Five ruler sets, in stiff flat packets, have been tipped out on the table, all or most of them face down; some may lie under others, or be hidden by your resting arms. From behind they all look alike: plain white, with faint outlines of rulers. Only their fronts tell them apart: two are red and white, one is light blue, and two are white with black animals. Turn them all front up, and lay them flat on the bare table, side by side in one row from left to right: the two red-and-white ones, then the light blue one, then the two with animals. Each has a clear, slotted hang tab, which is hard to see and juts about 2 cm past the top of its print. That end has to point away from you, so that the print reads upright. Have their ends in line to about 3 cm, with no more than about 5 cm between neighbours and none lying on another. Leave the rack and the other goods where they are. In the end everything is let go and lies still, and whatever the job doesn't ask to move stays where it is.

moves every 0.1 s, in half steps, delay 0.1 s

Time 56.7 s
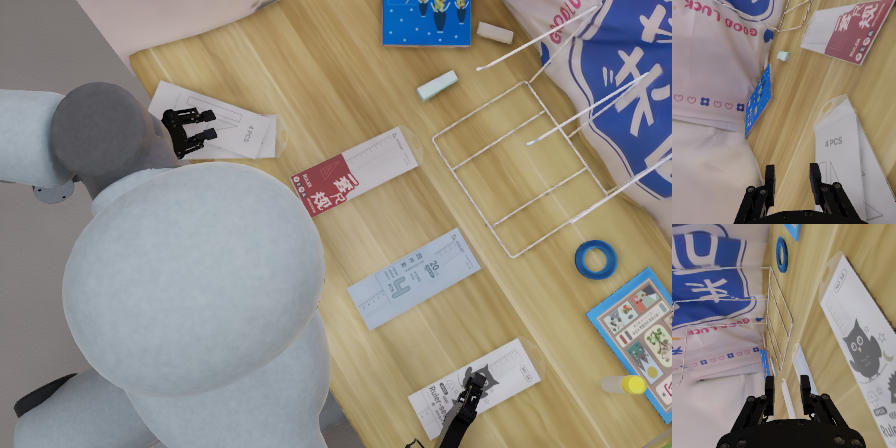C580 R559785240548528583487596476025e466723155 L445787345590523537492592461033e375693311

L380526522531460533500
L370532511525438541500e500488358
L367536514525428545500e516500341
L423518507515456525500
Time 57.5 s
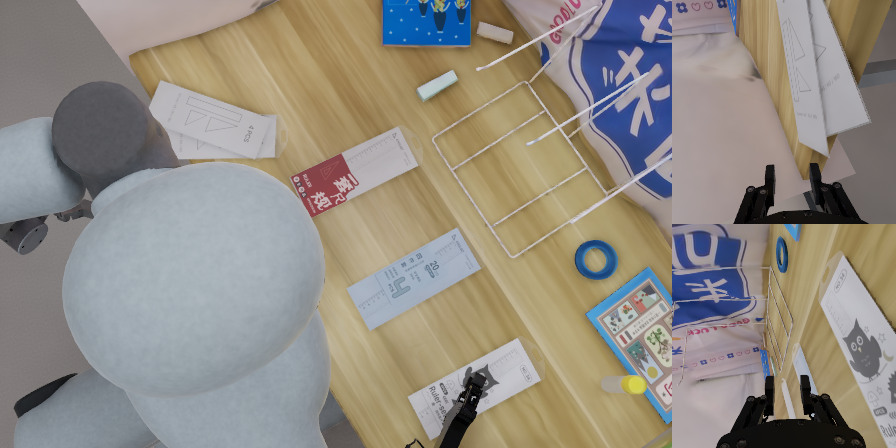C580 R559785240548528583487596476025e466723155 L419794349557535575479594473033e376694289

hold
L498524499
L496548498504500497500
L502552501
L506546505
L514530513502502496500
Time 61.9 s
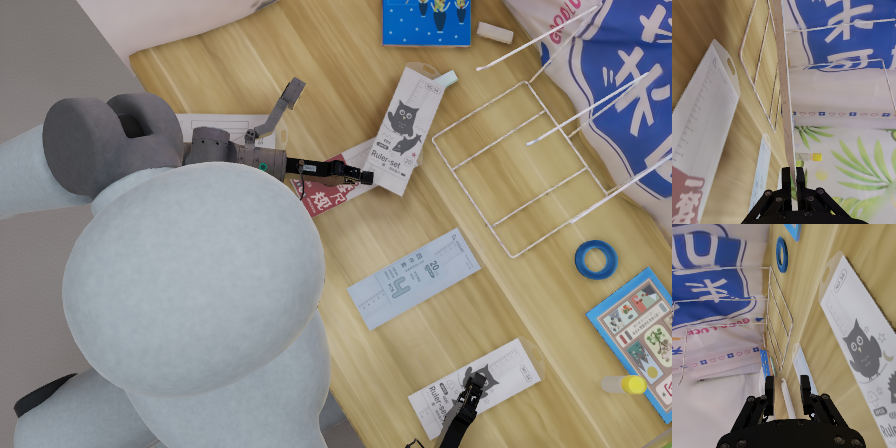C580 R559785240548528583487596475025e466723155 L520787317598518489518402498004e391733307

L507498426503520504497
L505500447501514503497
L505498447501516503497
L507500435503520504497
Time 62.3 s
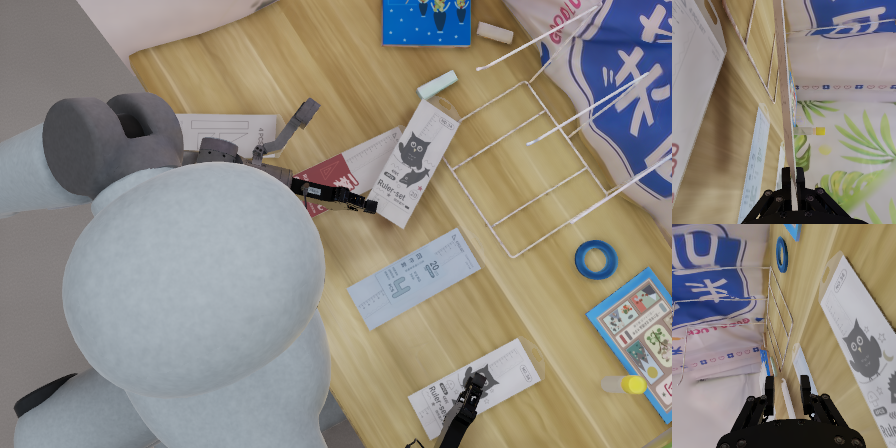C580 R559785240548528583487596475025e466723155 L521787305595521477520402494004e392733307

L507496426501520503497
L505498447499514502497
L505498447501514503497
L507500435503518504497
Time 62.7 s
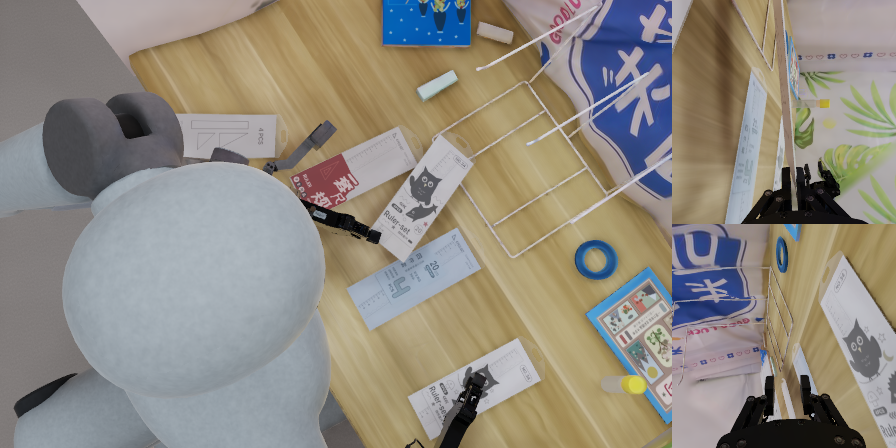C580 R559785240548528583487596475025e466723155 L523787292591524466522403490004e393734308

L507498426501522503497
L507498448500516500497
L506500450500514500497
L505506434501518503497
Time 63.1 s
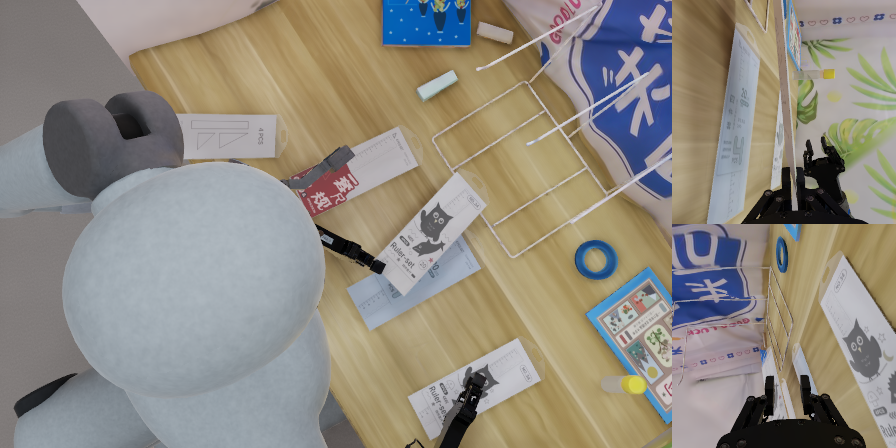C580 R559785240548528583487596475025e466723155 L524787278585525453521403487004e396737308

L507506426502520505497
L506502450501514503497
L507502448500514500497
L505510434501518503497
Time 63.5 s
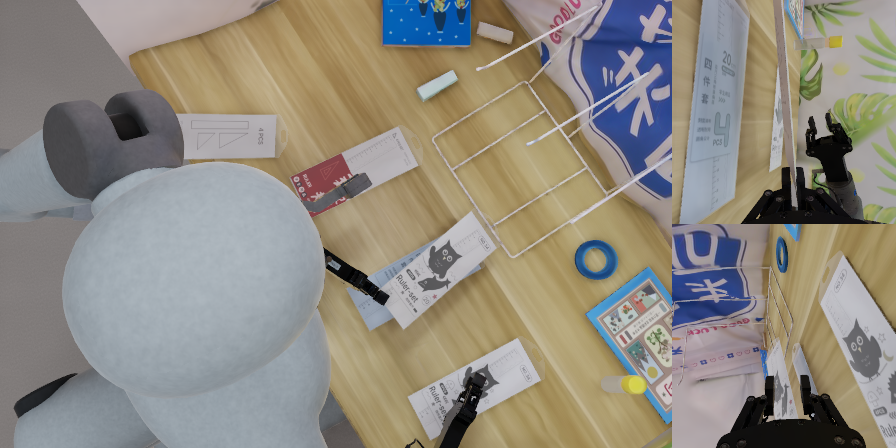C580 R559785240548528583487596475025e466723155 L525789265578528444522404483004e400741307

L505508429500520504497
L506504452501514503497
L505506462502510501497
L502512463502510501497
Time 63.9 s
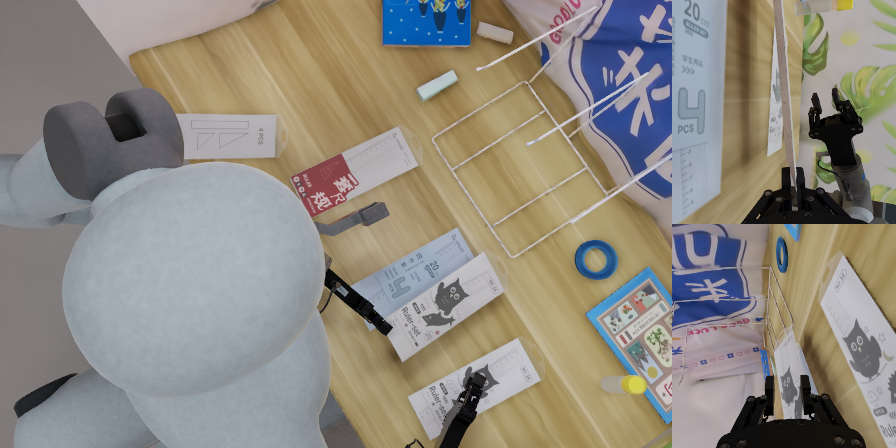C580 R559785240548528583487596475025e466723155 L526790255572530437522404480004e404744306

L503512466501510503497
L504510473501508503497
L502506481
L500510487500504500497
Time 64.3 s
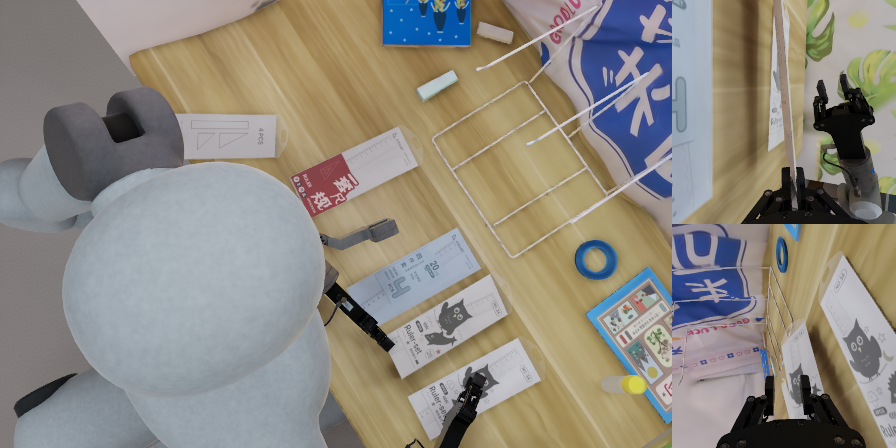C580 R559785240548528583487596475025e466723155 L526792251568531434522405479004e407746305

L500514491
L501514494
L501514494
L501514494500502500497
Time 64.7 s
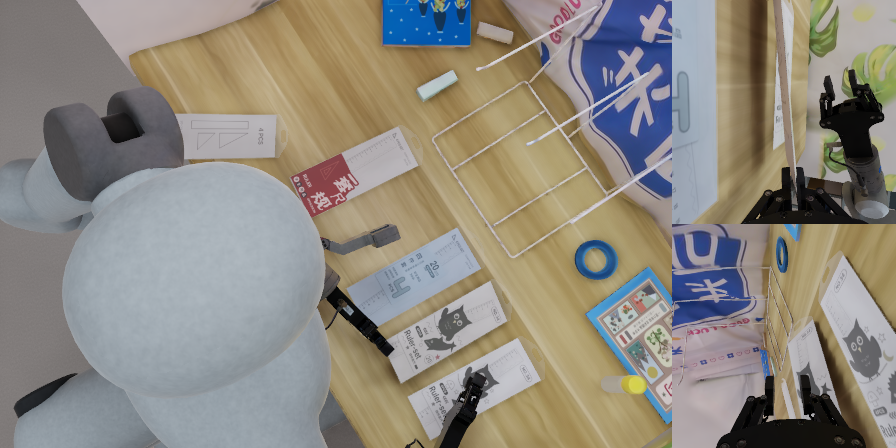C580 R559785240548528583487596475025e466723155 L526795249568531433522405478004e408747305

L500510496
L499504497
L497502496
hold
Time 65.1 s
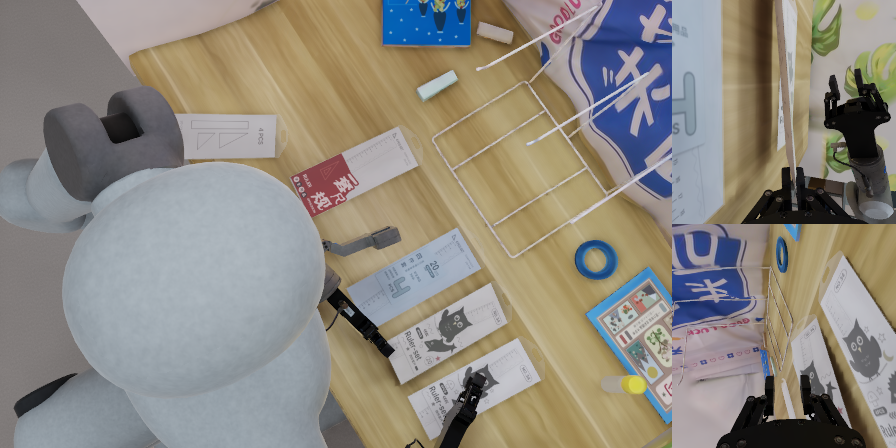C580 R559785240548528583487596475025e466723155 L526796249567531432521405478004e409747305

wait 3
L500502500500500500523
L500504500499500502523
L499504502503500504517
L500506504
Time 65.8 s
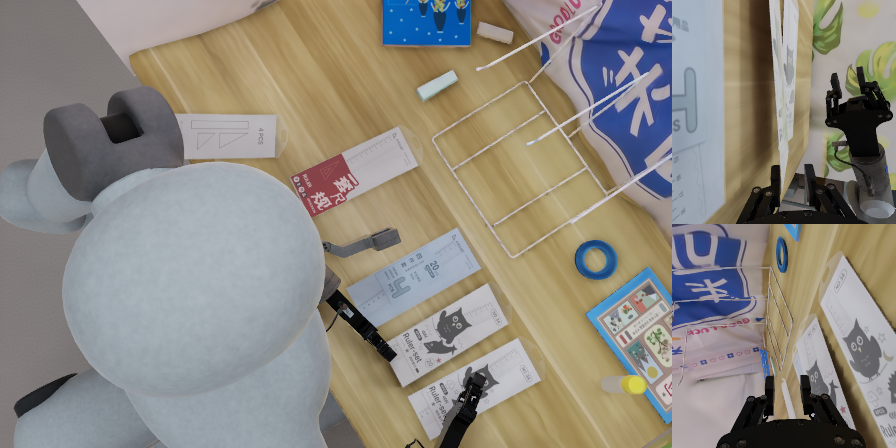C580 R559785240548528583487596475025e466723155 L526797249566532432523405477026e409747304

L500506504509500509500
L497512505516500517500
L497506505519498520500
L497510507523498522500
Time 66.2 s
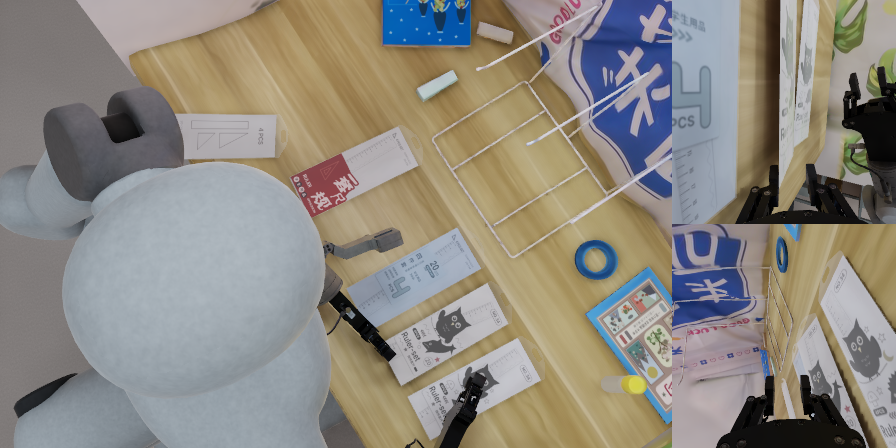C580 R559785240548528583487596475025e466723155 L525800250562547437533412467026e409747301

L492504512518500518500
L485502517512500512500
L479494525506498505500
L475486528e474486521
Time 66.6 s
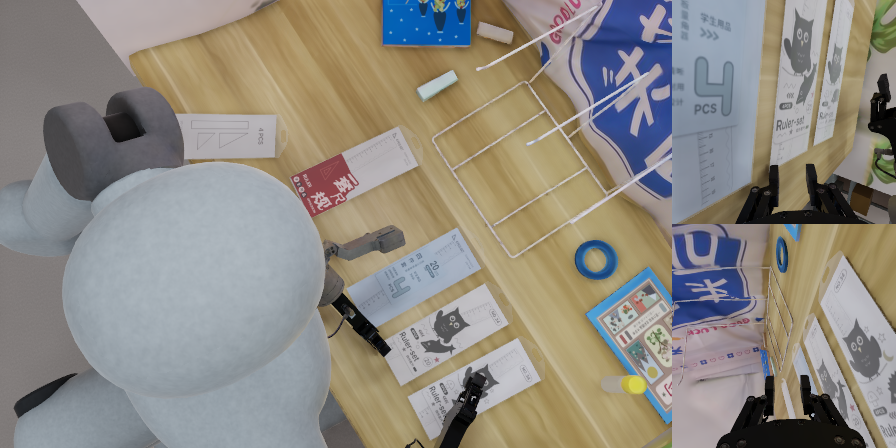C580 R559785240548528583487596475025e466723155 L522800253557558442541419459026e407745299

L468476538508504493500e463480544
L466466548514508485500
L457468566527516462500
L452474581538524445500
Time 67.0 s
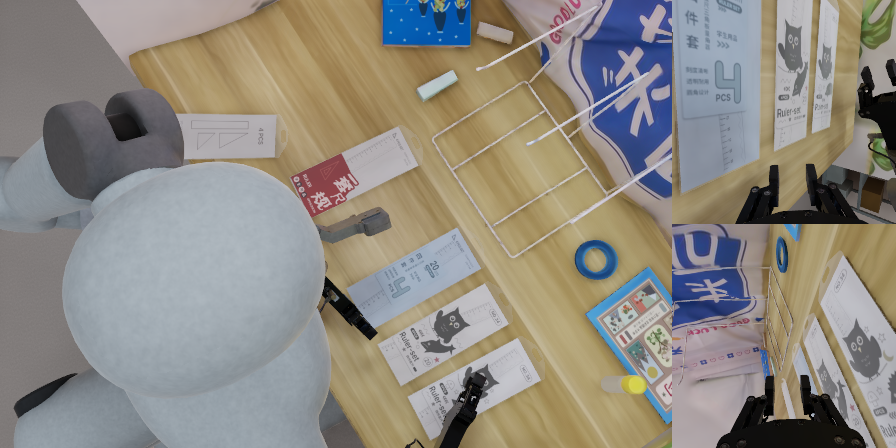C580 R559785240548528583487596475025e466723155 L517793262564554445525418448026e399738311

L435488589549528439500
L433490597557526437500
L415500590565510452500
L405504587571490463500
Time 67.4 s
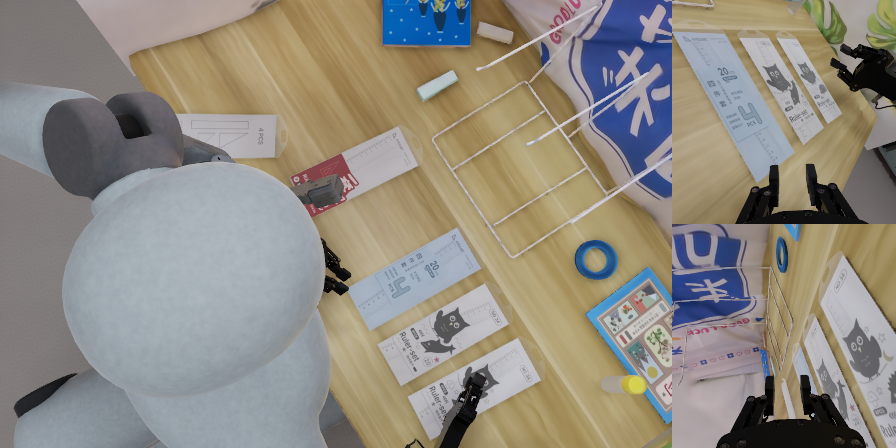C580 R559785240548528583487596475025e466723155 L505790283579544457483448416026e388720328

L388504575571468477500e435396451
L381508576573450482500e439418397
L375510571571444486500
L377510572573446486500
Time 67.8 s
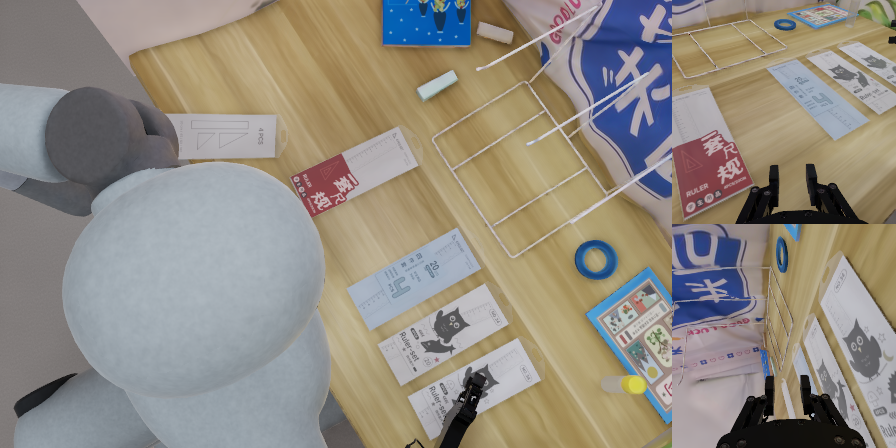C580 R559785240548528583487596475025e466723155 L483789300592537508507505400026e378705315

L378512574572458497500
L379516575573470509500
L380514573575488529500e501478461
L379516571571500545500e495464493
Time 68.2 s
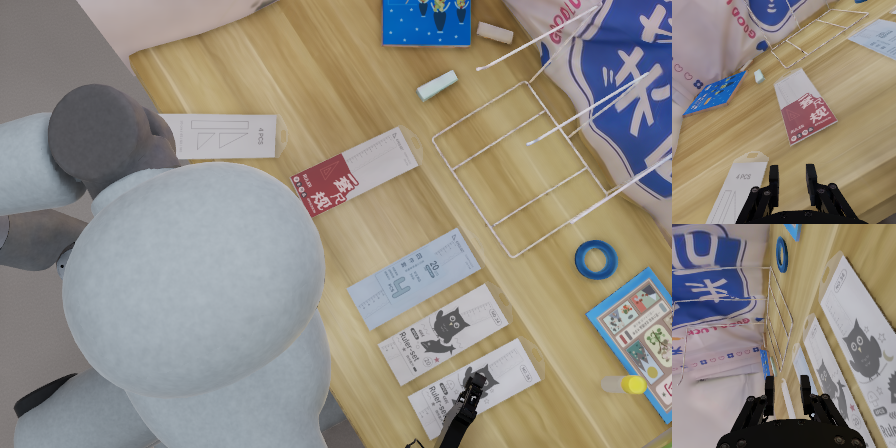C580 R559785240548528583487596475025e466723155 L458791315585526545524557422026e376700294

L381512567570510554500
L380512569571510556500
L380510569571510556500
L378510568570510558500
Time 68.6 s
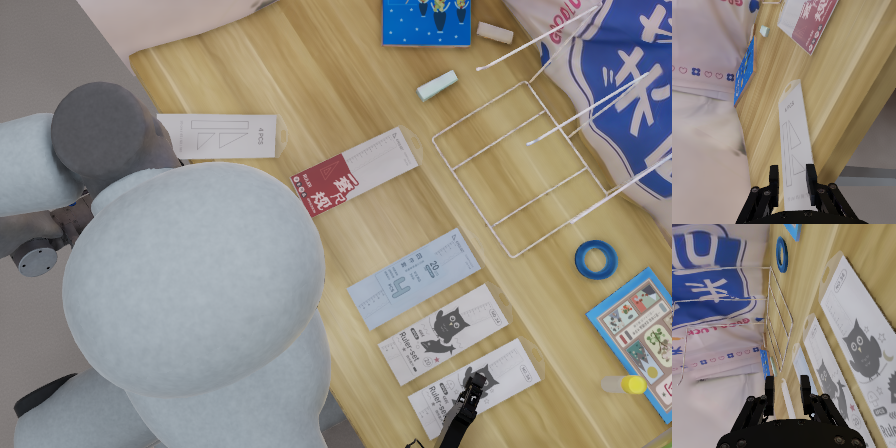C580 R559785240548528583487596475025e466723155 L431794330576534555482593468026e376694292

L429504541540506532500
L478500514509500509500e503500484
Le502502486
hold
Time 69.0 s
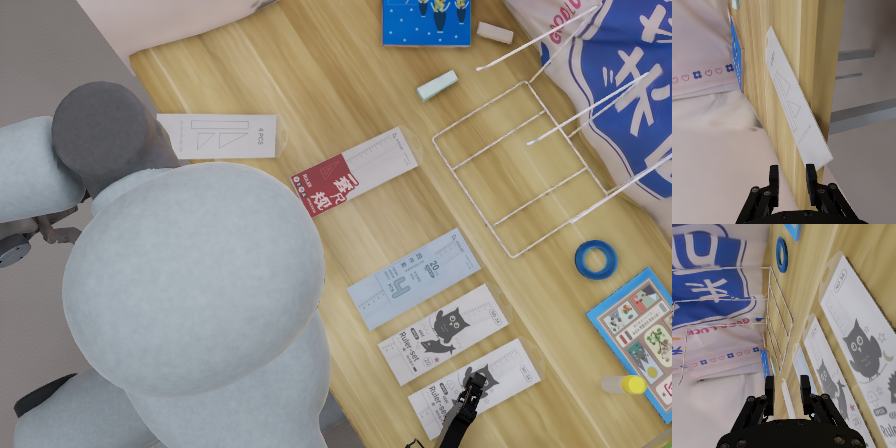C580 R559785240548528583487596475025e466723155 L425795333573535558473594478026e376693290

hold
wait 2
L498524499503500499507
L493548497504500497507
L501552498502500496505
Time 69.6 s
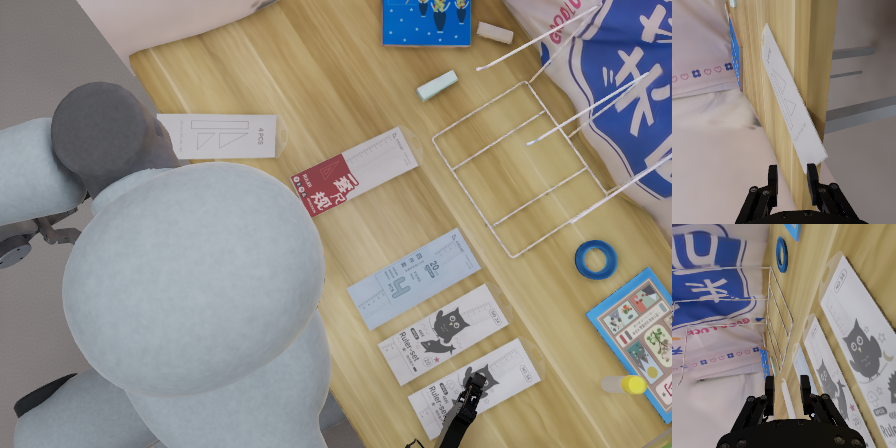C580 R559785240548528583487596475025e466723155 L424799333574534559473594480031e377697289

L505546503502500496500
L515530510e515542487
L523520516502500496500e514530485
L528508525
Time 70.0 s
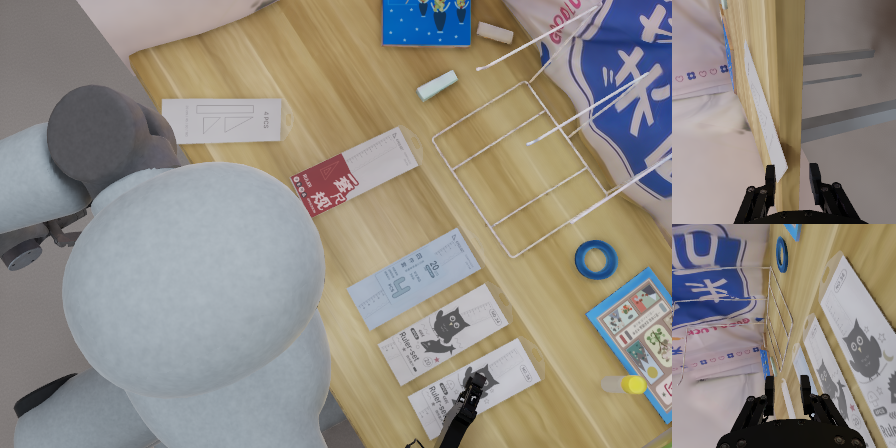C580 R559785240548528583487596475025e466723155 L426806335575532559475595481032e379706288

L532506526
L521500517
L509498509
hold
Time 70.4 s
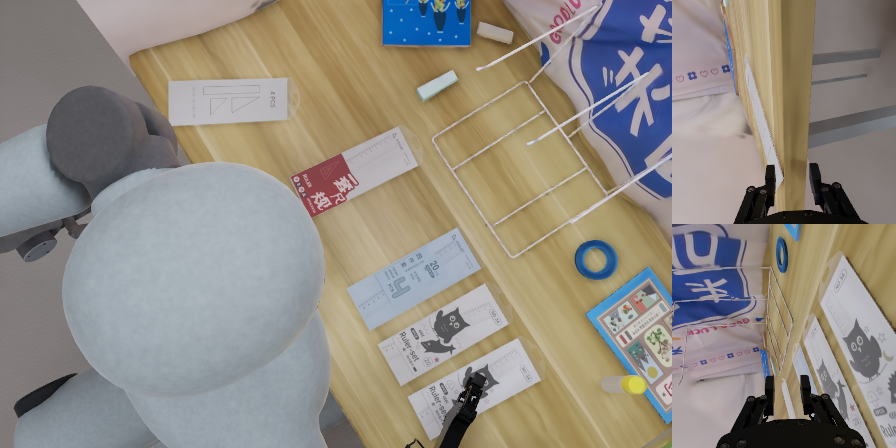C580 R559785240548528583487596475025e466723155 L430806338575531559476595481032e380708288

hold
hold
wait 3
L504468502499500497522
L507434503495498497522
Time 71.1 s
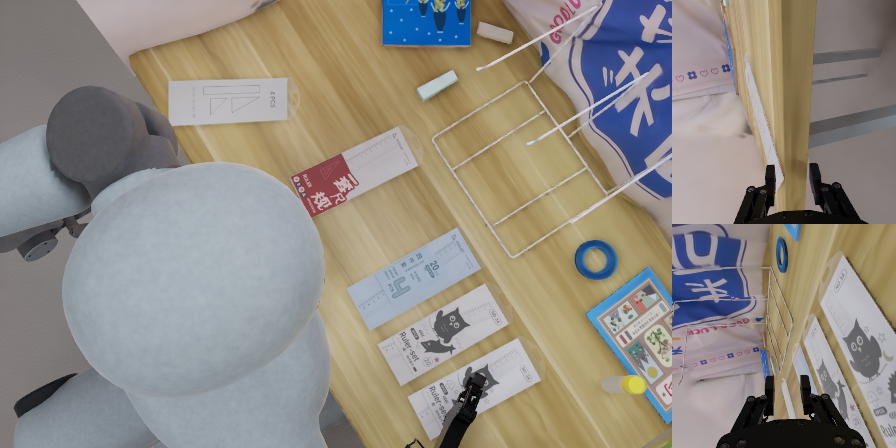C580 R559785240548528583487596475025e466723155 L431804339575530559477595481040e379704288

L527436509479496499514
L549450517464494496500
L584468529446492492500
L604486537434490490500e492468521
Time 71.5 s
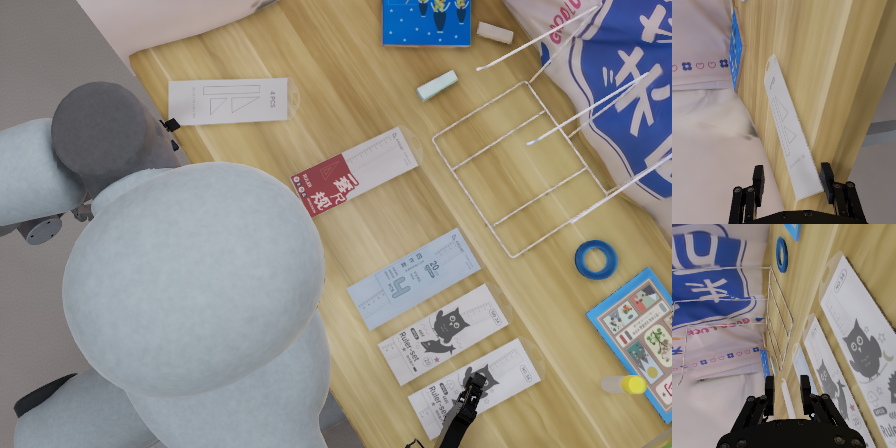C580 R559785240548528583487596475025e466723155 L440796343572544554481587454054e376693291

L620486540430490489500e494496526
L620486547430488489500
L626488547431490487500
L626490547431490487500e507572579
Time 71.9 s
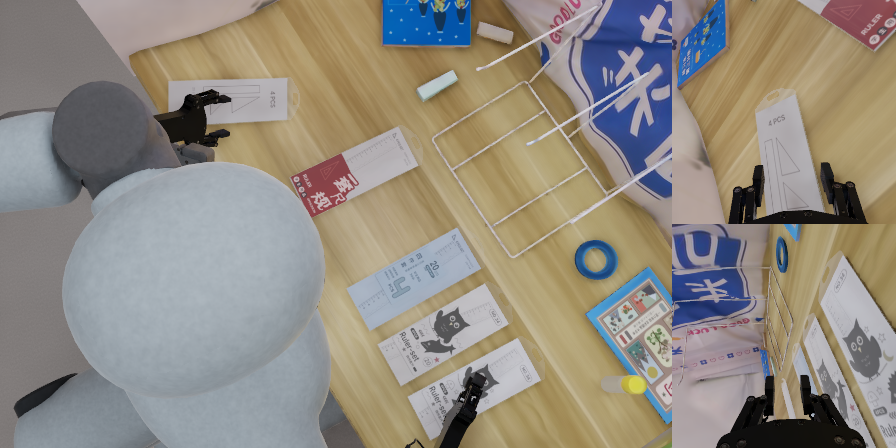C580 R559785240548528583487596475025e466723155 L464795352571563531494549413054e375695301

L621494545435490488500e519590576
L616496549441490489500
L592512540458494491500
L571526532472496493500
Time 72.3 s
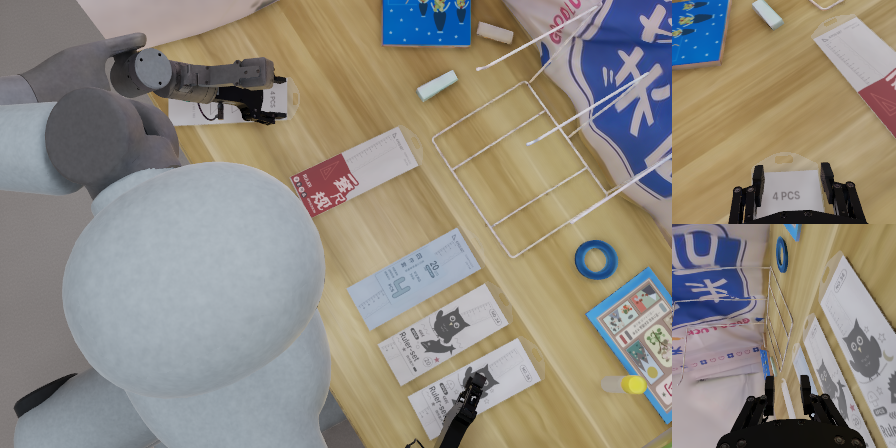C580 R559785240548528583487596475025e466723155 L486796360574567507503507400054e379710316

L536524513486498498500
L514506507
hold
hold
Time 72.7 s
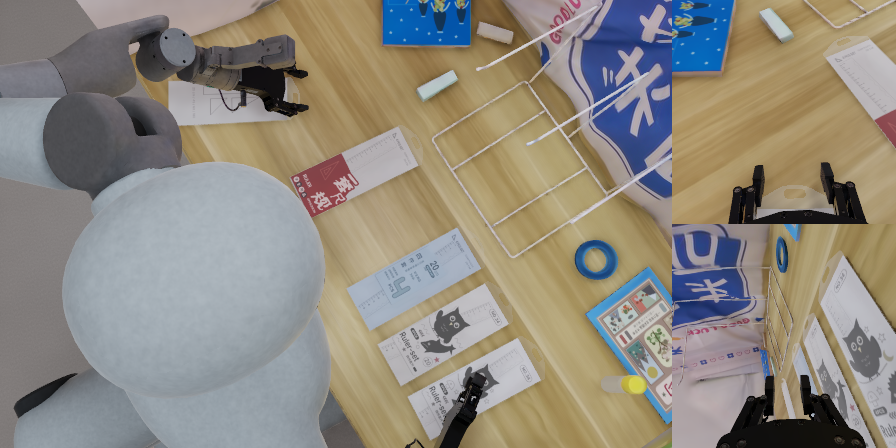C580 R559785240548528583487596475025e466723155 L491799361575566503504500400054e383717322

hold
L498518499499498502500
L498536499498498504500
L498538499
L502528501
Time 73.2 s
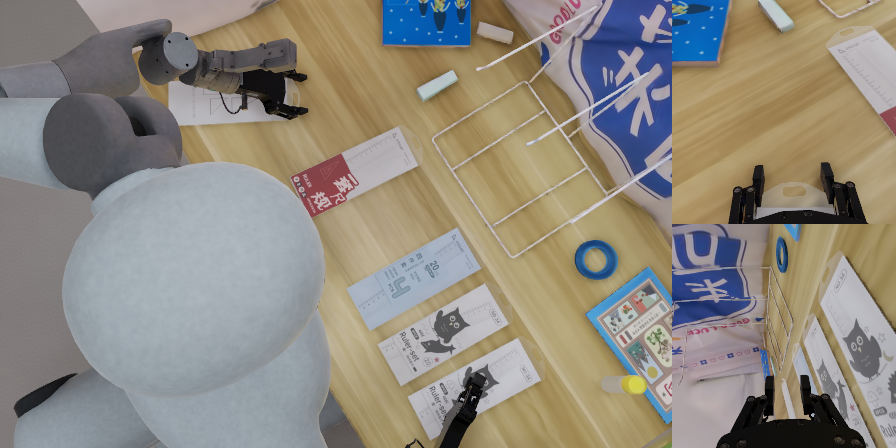C580 R559785240548528583487596475025e466723155 L490804361574567503505500400054e384718323

L491518500
L479510499
L464508496
L460508496
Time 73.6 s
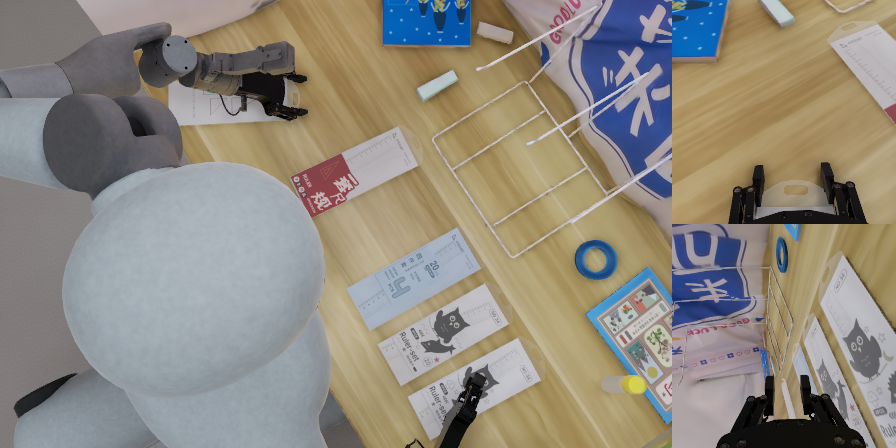C580 R559785240548528583487596475025e466723155 L489805361575566504504500400054e384718322

L453510495
L451514496
L453514495
L461512497
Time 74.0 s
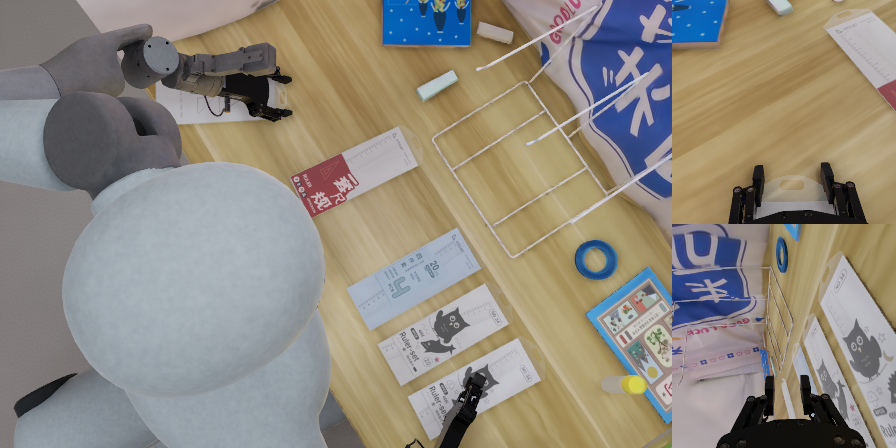C580 R559785240548528583487596475025e466723155 L482805361575565504504501400054e381714320

L475488497
L488466497
L499470497
L499494497
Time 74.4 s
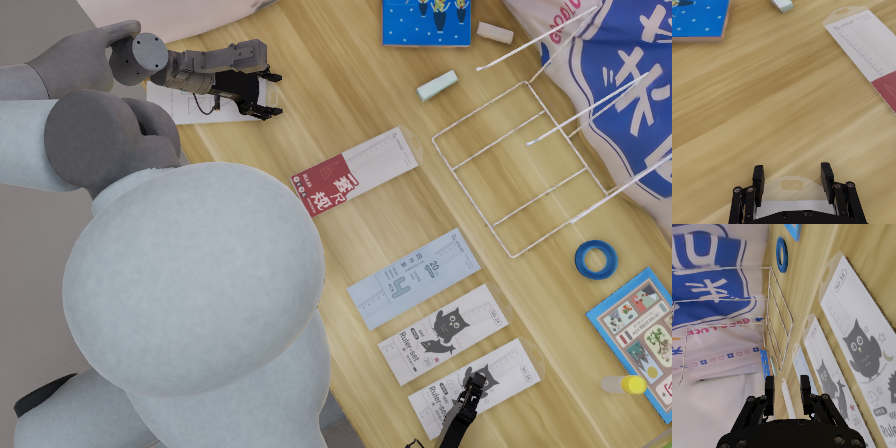C580 R559785240548528583487596475025e466723155 L480801361574567504505500400054e380711319

L498504499
L498506499
L500500500
L500500500
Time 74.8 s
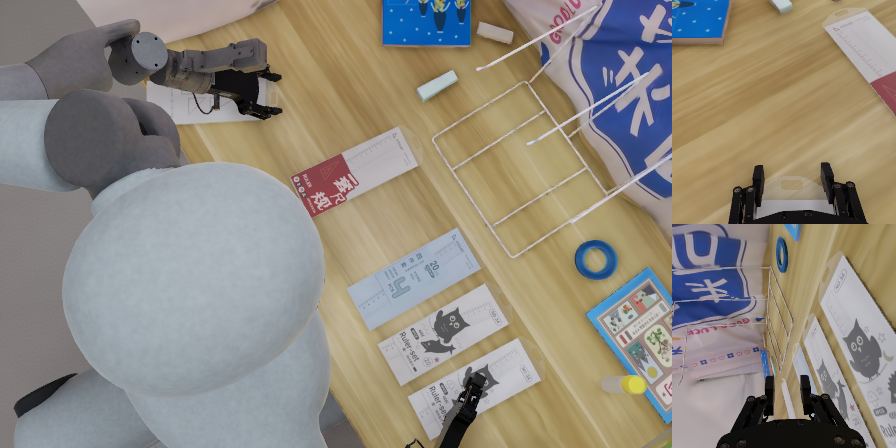C580 R559785240548528583487596475025e466723155 L479801361574567503505500400054e379710318

hold
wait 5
L475488497539496512479
L450474494575494523479
L440466473581492526486
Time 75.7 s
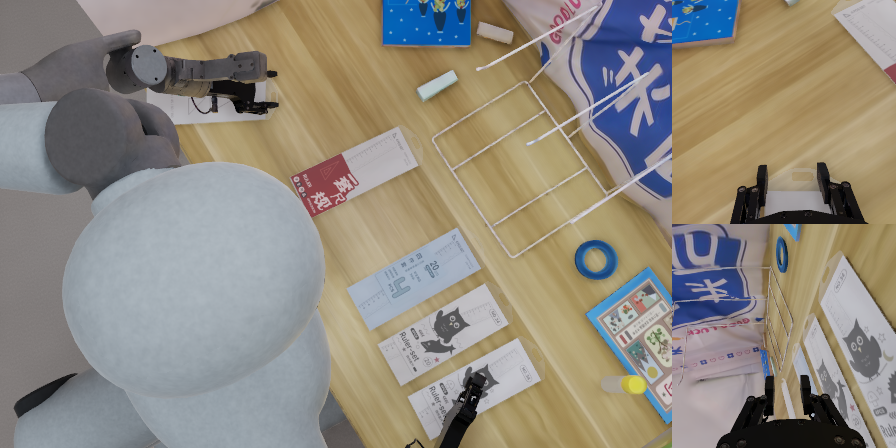C580 R559785240548528583487596475025e466723155 L474799362568569526505530405036e378707310

L440468473581492526500
L432474470572496521500e504470395
L422482469565500518500e512478406
L402498468550508515500
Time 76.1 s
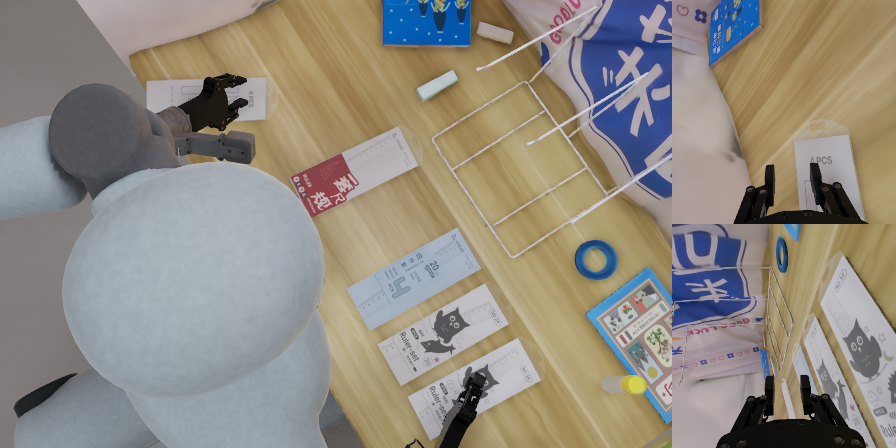C580 R559785240548528583487596475025e466723155 L461792359557551564498579439033e376698293

L389510464538516514500
L376514467533520514500
L372518465527522513500
L370518466526524515500e502498496
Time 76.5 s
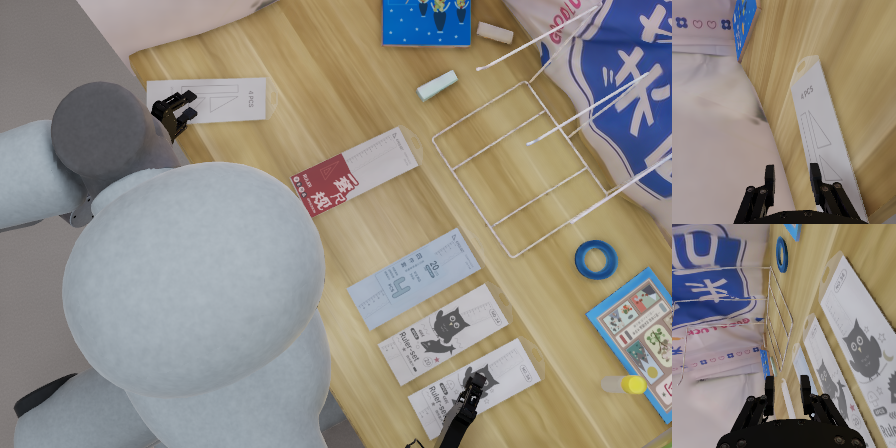C580 R559785240548528583487596475025e466723155 L434793351565537567482592466033e377695288

L371514469527524513500e504514497
L421510484516512508500
L477508498
L504498502
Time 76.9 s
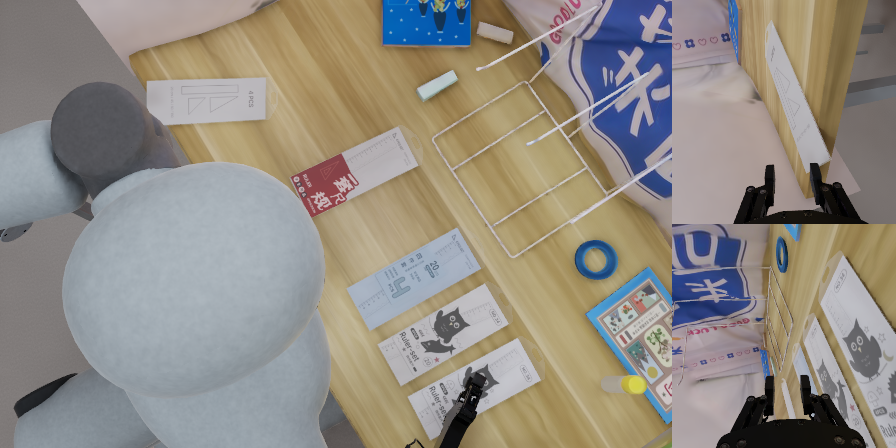C580 R559785240548528583487596475025e466723155 L421795348568534565475594476033e377696288

hold
hold
L500522496
L495546491501500498500
L500550496
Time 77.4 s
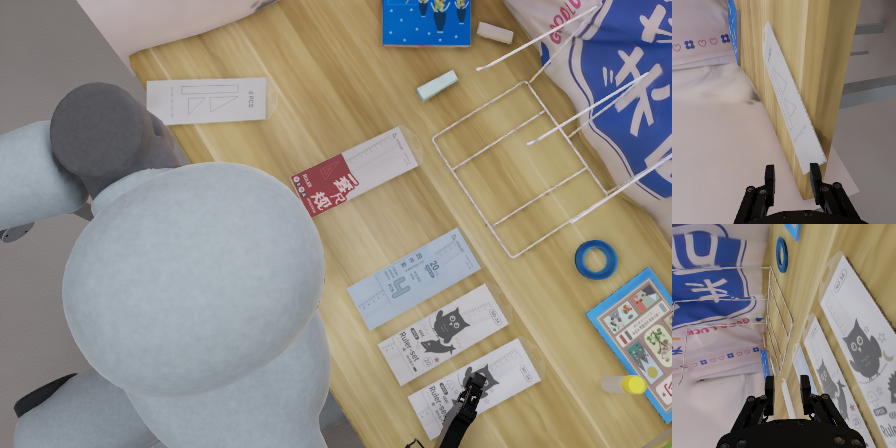C580 R559785240548528583487596475025e466723155 L421799347568534565475594477033e378699288

L504544500502500496500
L516528508e516542490
L523520516e512530488
L524508525502498496500
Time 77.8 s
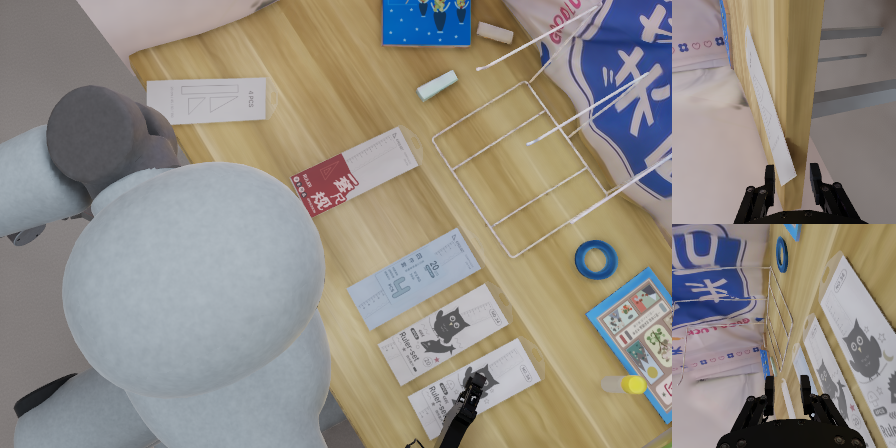C580 R559785240548528583487596475025e466723155 L423806349569532565476595478033e380707288

L529504527
L518502518
L508498506
hold
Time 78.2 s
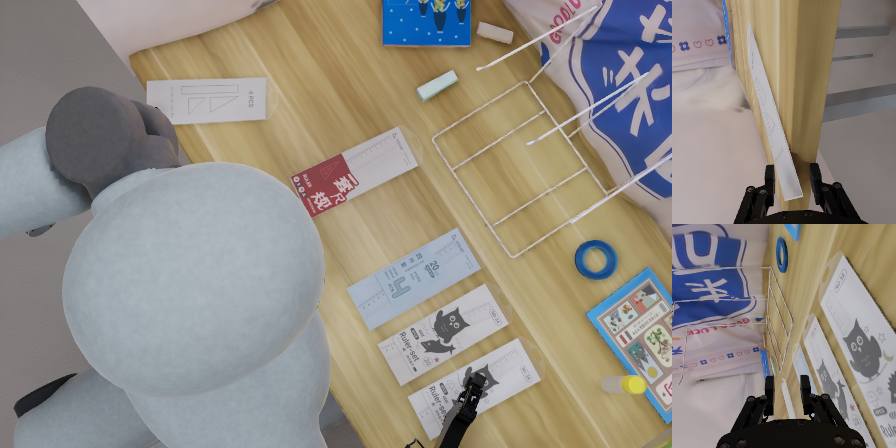C580 R559785240548528583487596475025e466723155 L427806352569531565478595479033e380710288

hold
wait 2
L501474503505500494467
L503450504511500490467
L516440503505498485480
